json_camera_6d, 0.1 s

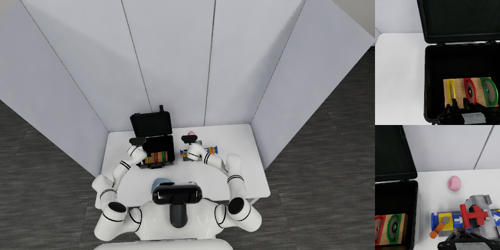R 16 181 1349, -6 10 99, 100 -6 6, 0. L -286 216 1340, -4 22 98, 99 -12 6, 19. Camera 1376, -2 -56 -83
{"right": {"position": [0.016, 0.181, 1.349], "rotation": [-0.061, -0.994, 0.095, 0.997, -0.055, 0.062], "gripper": 0.000}, "left": {"position": [-0.286, 0.216, 1.340], "rotation": [-0.132, -0.969, 0.210, 0.991, -0.121, 0.063], "gripper": 0.019}}

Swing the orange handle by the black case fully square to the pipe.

{"right": {"position": [-0.036, 0.194, 1.344], "rotation": [-0.098, -0.993, 0.072, 0.994, -0.095, 0.053], "gripper": 0.000}, "left": {"position": [-0.286, 0.216, 1.340], "rotation": [-0.131, -0.969, 0.210, 0.991, -0.121, 0.061], "gripper": 0.020}}
